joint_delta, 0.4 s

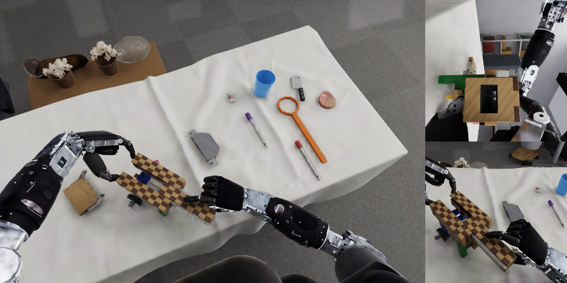R joints -17 -20 35 -98 69 -25 -36, 296 -21 109, 37 93 0, 3 -1 100, 37, tips 28 11 145, 17 70 142, 2 26 75, -14 30 76, -32 34 79. L joints -93 35 -108 -43 48 -35 -38, 445 93 113, -51 -38 -77, 61 -79 -1, 51, tips -16 11 142, -6 85 138, 6 33 70, 22 35 69, 39 39 69. Camera 125 -7 764, 41 -18 -89, -39 -92 1

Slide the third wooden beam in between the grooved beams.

R480517496523499499505463t500500500 L500500500500500500500507t500500500i500500500r500500500
